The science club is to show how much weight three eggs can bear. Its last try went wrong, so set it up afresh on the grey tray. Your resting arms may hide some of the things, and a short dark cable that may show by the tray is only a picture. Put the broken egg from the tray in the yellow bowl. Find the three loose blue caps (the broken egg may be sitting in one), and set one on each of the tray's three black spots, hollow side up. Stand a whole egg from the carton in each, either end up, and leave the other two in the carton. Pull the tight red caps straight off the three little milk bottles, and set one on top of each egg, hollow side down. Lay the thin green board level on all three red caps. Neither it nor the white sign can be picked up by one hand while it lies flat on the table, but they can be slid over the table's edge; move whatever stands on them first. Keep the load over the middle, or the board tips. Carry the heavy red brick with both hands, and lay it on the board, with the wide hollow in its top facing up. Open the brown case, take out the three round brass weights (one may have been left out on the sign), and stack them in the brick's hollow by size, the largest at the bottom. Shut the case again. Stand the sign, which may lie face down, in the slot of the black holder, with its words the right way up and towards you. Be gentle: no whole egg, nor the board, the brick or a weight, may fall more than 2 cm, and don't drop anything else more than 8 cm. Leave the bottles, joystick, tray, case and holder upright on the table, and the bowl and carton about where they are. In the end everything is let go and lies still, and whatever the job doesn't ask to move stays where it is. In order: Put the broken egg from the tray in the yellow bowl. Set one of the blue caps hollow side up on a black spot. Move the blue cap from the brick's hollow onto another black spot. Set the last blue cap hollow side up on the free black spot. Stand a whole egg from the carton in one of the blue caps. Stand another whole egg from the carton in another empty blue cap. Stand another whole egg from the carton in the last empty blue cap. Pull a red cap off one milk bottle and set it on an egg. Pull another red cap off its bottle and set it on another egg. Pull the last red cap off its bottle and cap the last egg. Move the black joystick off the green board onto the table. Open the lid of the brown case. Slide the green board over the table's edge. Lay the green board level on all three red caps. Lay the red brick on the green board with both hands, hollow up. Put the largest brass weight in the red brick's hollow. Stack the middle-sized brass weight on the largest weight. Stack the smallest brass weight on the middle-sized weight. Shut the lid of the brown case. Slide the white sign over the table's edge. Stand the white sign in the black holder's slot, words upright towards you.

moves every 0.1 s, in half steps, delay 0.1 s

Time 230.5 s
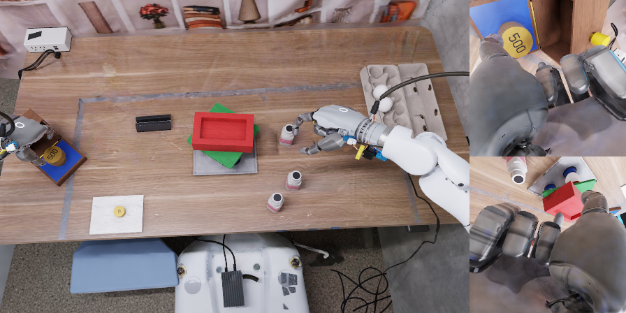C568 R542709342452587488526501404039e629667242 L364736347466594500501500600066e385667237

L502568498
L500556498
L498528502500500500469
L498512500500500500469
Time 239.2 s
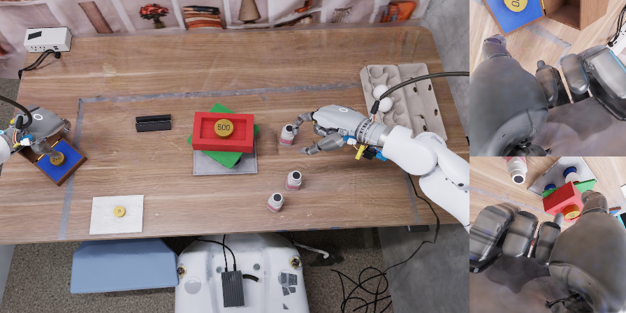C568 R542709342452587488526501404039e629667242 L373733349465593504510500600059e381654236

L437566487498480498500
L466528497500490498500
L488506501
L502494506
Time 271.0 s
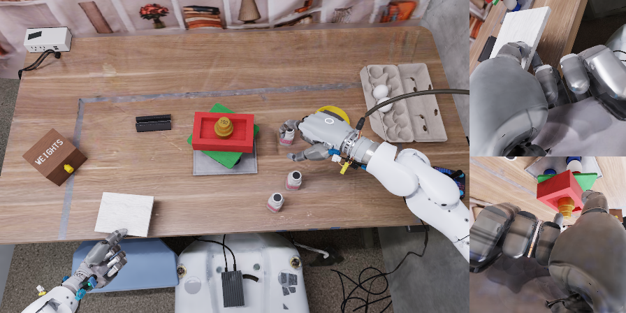C568 R531708338455589509533526409040e628672236 L426744296579490560512599502004e424689173

R391490435558480501500 L548438550516540475499
R393496435554480498500 L552440550518542473499
R395496438552482498500 L554436556520544471499
R396492442552482500500 L557438561520544471499e428488629
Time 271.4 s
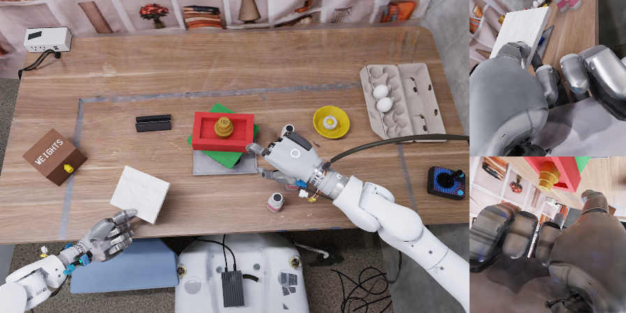C568 R511707328455579541544560433040e624681231 L436730305589467532532594508004e405687189

R396492442552482500500 L559440563520546470499e443490644
R394492444554482500500 L554454554516542473499
R392490441556480500500 L548462550514536477499
R396494444554482498500 L528478532509518489499
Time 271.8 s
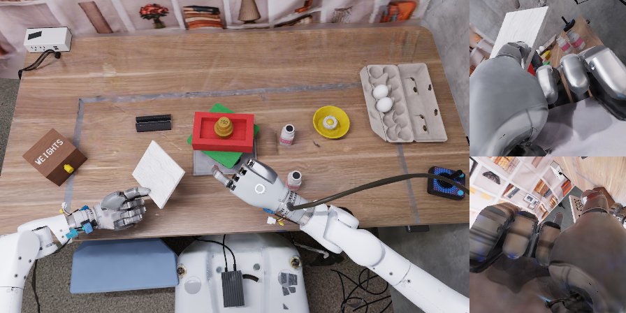C568 R488704316449554567553581475040e615693230 L448718317584445496555583506004e395686214

R400496448552482498500 L511492517504506498499
R415496457544484499500
R430498466536488499500
R461500481518494499500
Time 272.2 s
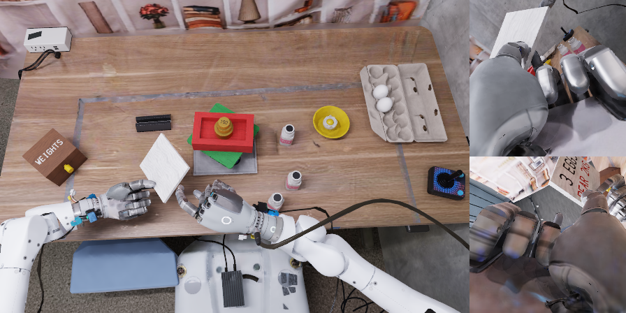C568 R473703308443533575556583506040e606701232 L449717318583445493556583506004e395686221

R487502493
hold
hold
hold
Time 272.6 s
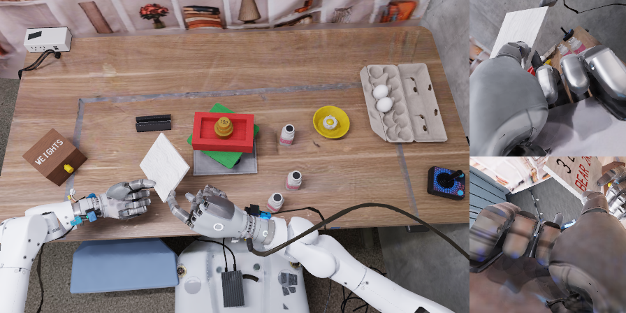C568 R470703307441529576556582511040e602704232 L449717319583445493556583506004e395686221

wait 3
R494504506512516503500
R487510511524530504500
R478524504526540506500
R477530508530546506500
R477530514524538506500
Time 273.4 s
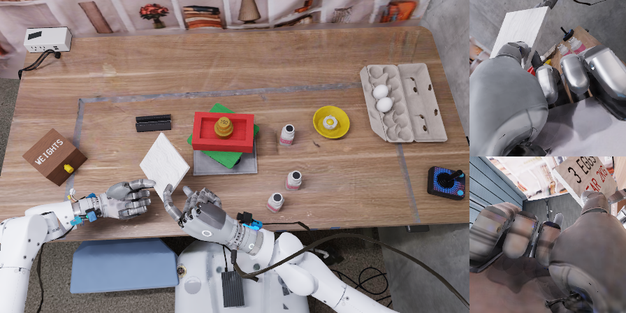C568 R467703310465506593557581516040e590710224 L449717319583445493556583506004e395686221

R478532522516530503500
R485520539508516503484
R486514545500504500484
R495502534502500498490
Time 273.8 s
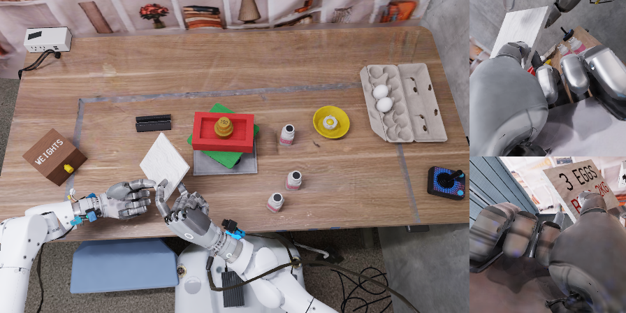C568 R463708315476500597557581514029e577714220 L449717319583445493556583506004e395686221

R499498514
hold
hold
hold
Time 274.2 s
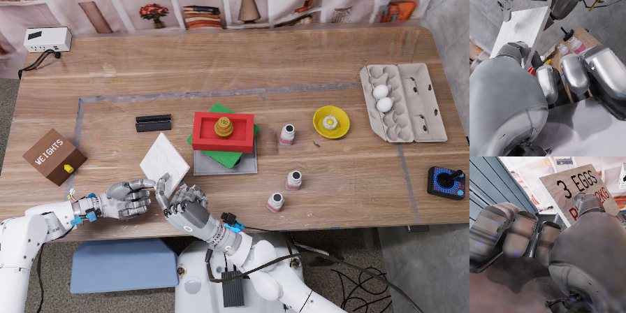C568 R463707318476499597557581515023e576714223 L449717319583445493556583506004e395686221

hold
R500502500500502500478
R500502500500500500478
hold
hold
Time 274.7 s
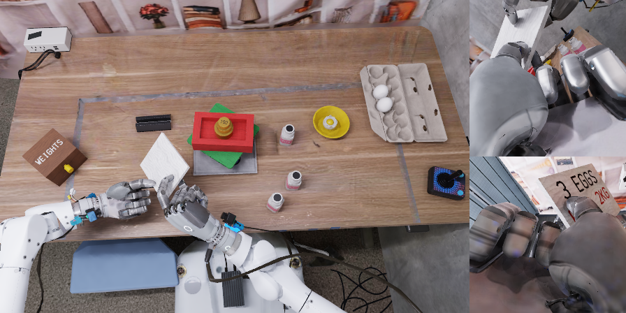C568 R463707318477499597557581515004e576714223 L449717319583445493556583506004e395686221

hold
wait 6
L498500500500500500525
L498500500500500500525
L500500500500500500516
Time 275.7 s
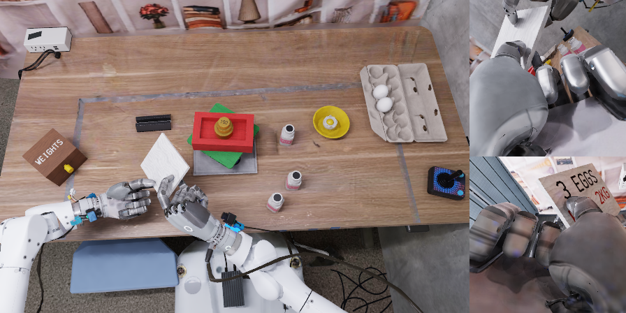C568 R463708318476499597557581515004e576714223 L449717319583445493556583506022e395686221

hold
hold
hold
hold
L484510501500500500515
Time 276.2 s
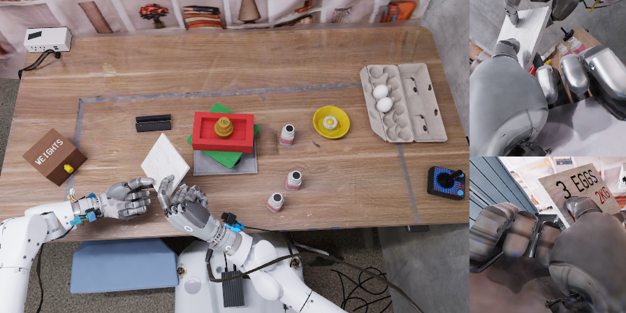C568 R463708318476499597557581515004e576714223 L449717319583445493556583506024e395686221

L468522501500500500515
L450536504508494507512
L441542505517490511506
R504500500487494513498 L435540487517490511500
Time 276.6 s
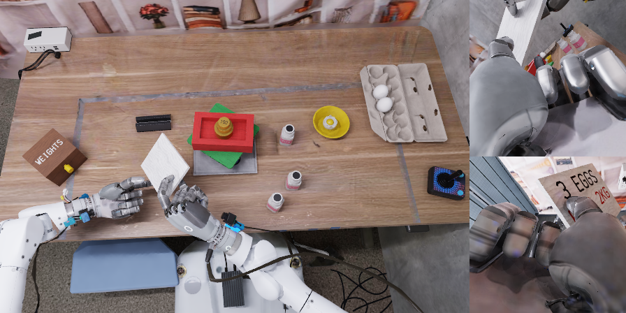C568 R463708318476499597557581515004e576714223 L442721319585448492553584512040e395686222

R508502501474488528498 L434536469511492509500
R510504497463482537498 L445530462511492511500
R510510497457478543498 L454524466513490513500
R512506497458478545498 L468516471515490513500
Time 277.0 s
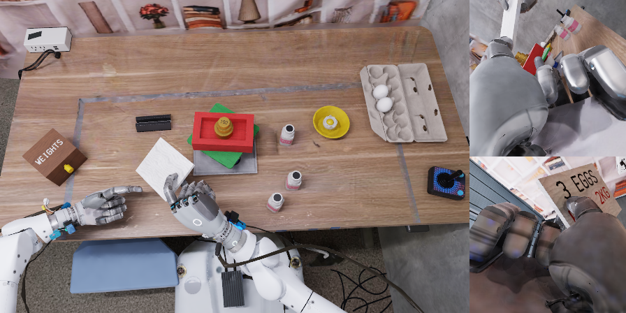C568 R465709319466514593536593499004e577714222 L431727315589455492545586524042e394685217

R512504497461480543498 L478512478517490513500
R512506497463480539498 L491506485519488514500
R510506497465480537498 L499502490521488516500e504492452
R510504499467482536498 L505498492523488516500e506492452
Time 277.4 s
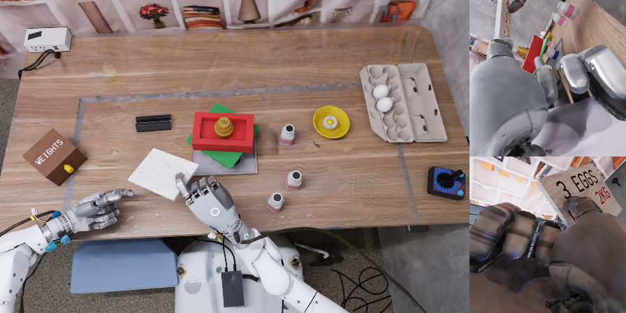C568 R467710319447527580508596473004e578714222 L427728312594465494534585539042e395685208

R510504499467484534498 L508496495523488518500
R512508499467484532498 L514494497523488518500
R512508497469484532498 L518490501523488518500
R512508499467484536498 L520488504525488516500
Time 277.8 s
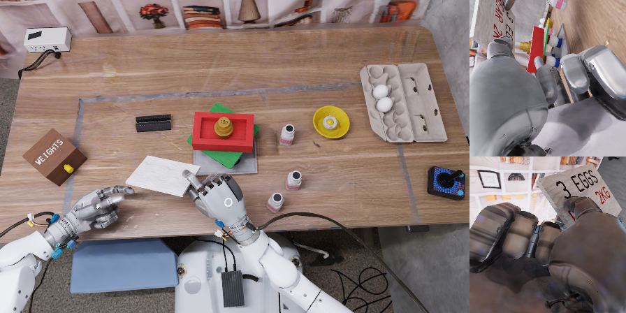C568 R469711319431529566489586450004e579714221 L429726312598479497519581556042e397684200

R512510499463482539498 L522488506525488516500
R512508499463480539498 L521490508525486518500
R512506499463480539498 L521488508527486518500
R512508501463480539498 L523488508527486518500
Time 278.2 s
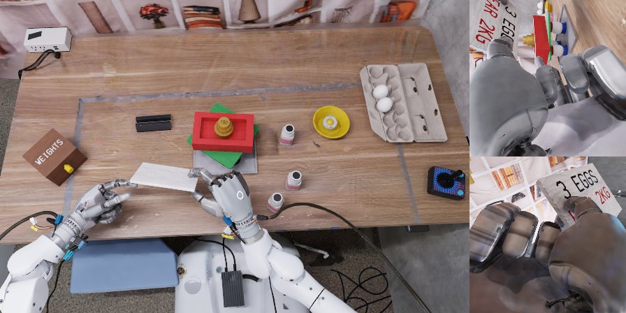C568 R472713319414521546474559424004e579713222 L433724315600493505501568573042e403687192

R512508501463482539498 L523488510525486518500
R510508501465484535498 L525488508525488516500
R508506499469484532498 L525486508525488516500
R508506499469484534498 L526486506523488516500
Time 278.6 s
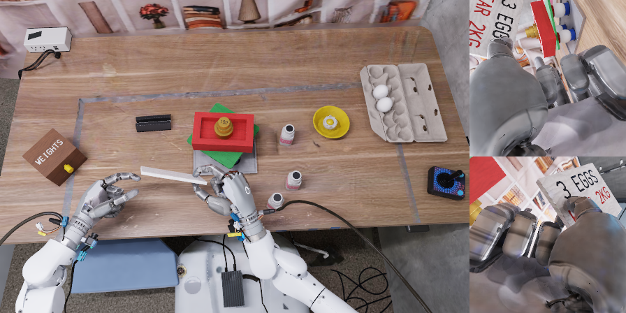C568 R475714319405507532472530409004e579714222 L437721317599505515485553584042e409690188

R508506499467482534498 L526484504523488516500
R506506496465482535498 L528484498515492509500
R508506497465482537498 L529482494510496505500
R508508495463480541498 L529478490
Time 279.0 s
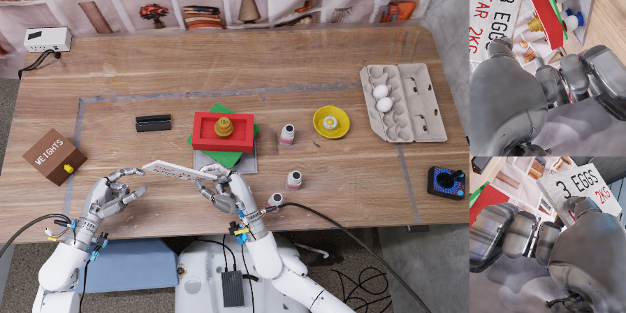C568 R477715320403490522478502403004e579714222 L442718318597511521476541588042e413692185

R508506495461478543498 L531474490
R508504495458478545498 L537468495
R508506495456476547498 L538462499
R505502492465480539498 L540458499
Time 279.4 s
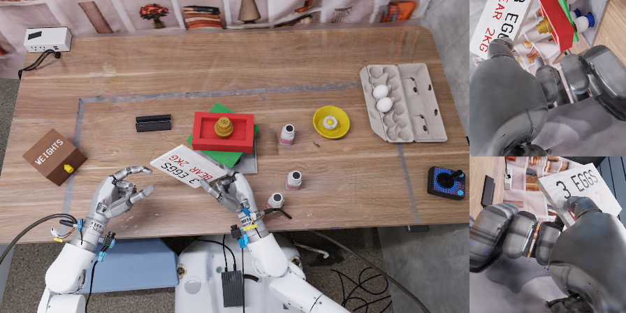C568 R480717321410460515501463407004e579714221 L449710317597511522475540588042e413690182

R503502490474484528498 L540458499
R501500492487492515498 L526476498
R498498494 L510494497
R498498498 L500506498
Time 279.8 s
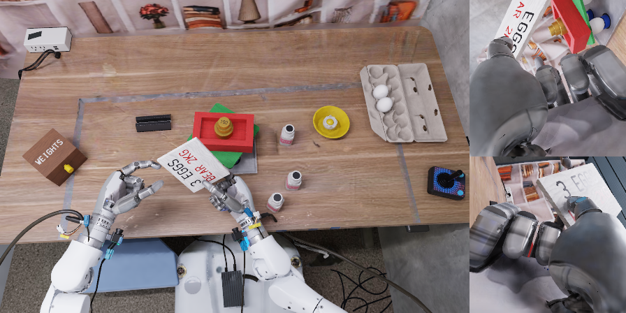C568 R480718320414451515512453413004e580713220 L454704317597511522476539589042e413689180

L500506498
L500506498
L500506498
L500504498
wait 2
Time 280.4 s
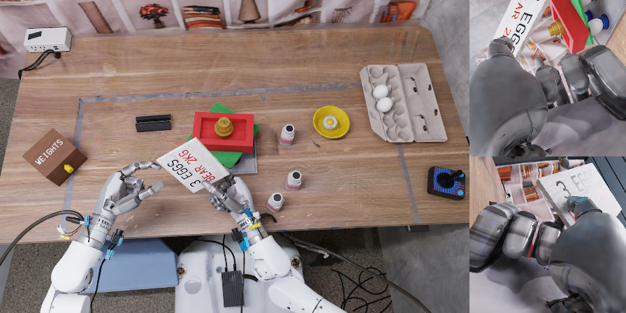C568 R480717320414451515512453413004e580713220 L454705317597511522475540588042e413689180

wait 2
L531506510496504500500
L563512521494506498500
L575504520498506498482
L567500515502504498482
L537496509502502498490
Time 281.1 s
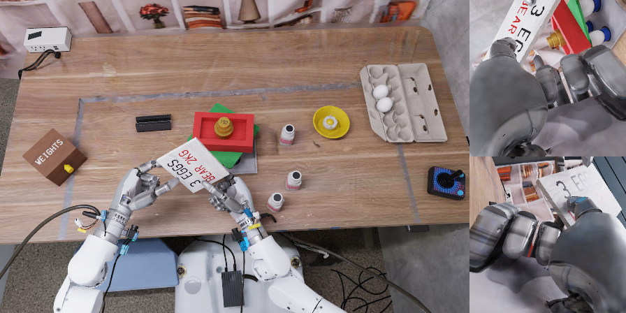C568 R480717320414451514512453412004e580713220 L466708320597512519478542588025e414691183

L516494505
L502494504
L502494502
L500496502
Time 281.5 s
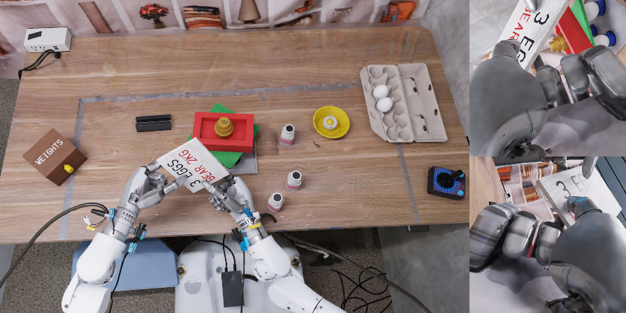C568 R480717320414451514512453412004e580713220 L467708321598511518479543588024e414692184

L500496502
L500496502500500500478
L500496502500500500478
L500494502
L500494502
